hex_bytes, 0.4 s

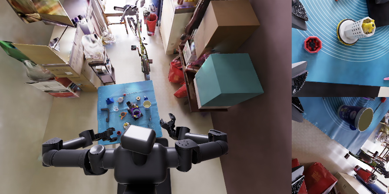R 182 1207 255, -19 54 82, 74 -47 48, 82. L -313 1287 84, 48 86 18, 35 0 -94, 62. Camera 1341, -1 94 35, 100 1 0

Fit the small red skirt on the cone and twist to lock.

8008008008008008000008037FE8D08008008003A5
